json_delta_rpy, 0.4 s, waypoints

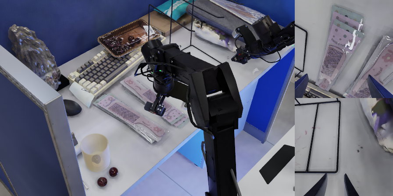R 381 -263 55, 68 5 -73, -5 -99 -12, 27. L 390 126 91, 21 -26 -94, -33 89 -32, 88. Camera -135 694 843, 52 -49 -70, -69 -73 0

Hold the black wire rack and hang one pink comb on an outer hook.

{"right": {"position": {"x": 15.2, "y": 6.3, "z": -11.1}, "rotation": {"roll": 1.2, "pitch": 5.0, "yaw": 0.6}, "grip": 0.30}, "left": {"position": {"x": 17.1, "y": -24.6, "z": -3.7}, "rotation": {"roll": 19.2, "pitch": 3.5, "yaw": -20.7}}}
